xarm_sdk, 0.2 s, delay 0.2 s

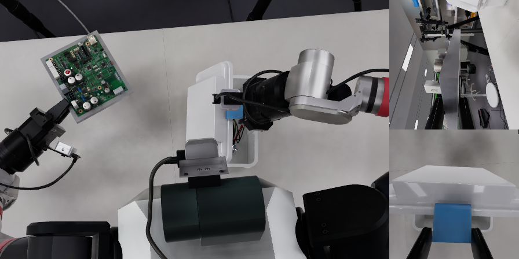R 269 -125 250, 5 40 -91, 99 -10 1, 48. L 329 311 211, 64 -77 -1, 0 1 -100, 16. Camera 85 14 1212, 15 -1 -99, -10 -100 0
right.set_servo_cartesian([268.7, -125.3, 249.8, 179.6, -24.0, 84.3])
right.set_gripper_position(467)
left.set_servo_cartesian([329.5, 311.4, 211.1, -90.5, 0.1, -140.2])
left.set_gripper_position(159)

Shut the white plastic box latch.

right.set_servo_cartesian([266.6, -145.7, 234.4, 179.7, -21.2, 84.0])
right.set_gripper_position(453)
left.set_servo_cartesian([329.6, 311.5, 211.0, -90.6, 0.1, -140.2])
left.set_gripper_position(0)
